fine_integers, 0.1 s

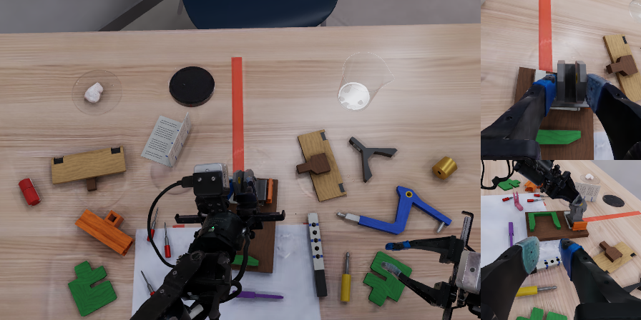R 217 -195 160, 35 91 -20, 93 -34 11, 18. L 350 -6 73, 79 -26 -56, -7 -94 34, 24. Camera 125 2 814, 33 -1 -94, -3 -100 0
21748,-19545,15966,-16085,-12380,-14164,1772,35045,-608,7321,25066,1243,12465,2394

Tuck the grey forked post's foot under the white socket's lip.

21739,-19536,15963,-16085,-12378,-14159,1807,35081,-512,7216,24932,1186,12734,1306
